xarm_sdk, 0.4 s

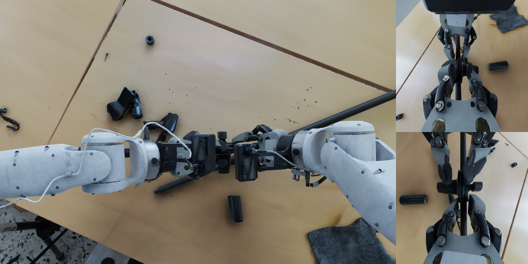R 416 -40 100, -13 73 -67, 87 41 28, 22. L 382 -11 129, 46 -78 -42, -89 -39 -24, 21. Camera 250 -12 876, 21 8 -98, 38 -93 0
right.set_servo_cartesian([415.7, -40.4, 99.8, 157.3, -43.8, 131.1])
right.set_gripper_position(154)
left.set_servo_cartesian([381.6, -10.6, 128.8, -150.3, -60.7, -92.5])
left.set_gripper_position(147)

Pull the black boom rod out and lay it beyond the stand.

right.set_servo_cartesian([415.6, -40.4, 99.8, 157.3, -43.8, 131.1])
right.set_gripper_position(0)
left.set_servo_cartesian([371.3, 43.9, 115.4, -167.4, -55.9, -76.9])
left.set_gripper_position(242)
